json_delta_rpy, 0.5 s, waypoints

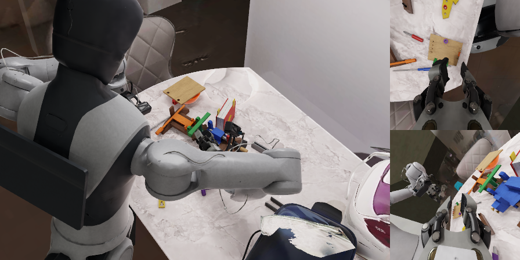R 386 -108 187, 49 87 5, 57 -28 -77, 22. L 289 134 159, -23 -34 -91, -96 24 16, 26. Camera -613 -669 1398, 60 35 -72, 50 -87 0

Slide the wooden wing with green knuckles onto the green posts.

{"right": {"position": {"x": -0.2, "y": -0.1, "z": 0.0}}, "left": {"position": {"x": -38.5, "y": -0.2, "z": -96.6}, "rotation": {"roll": 21.0, "pitch": -8.9, "yaw": -20.2}}}
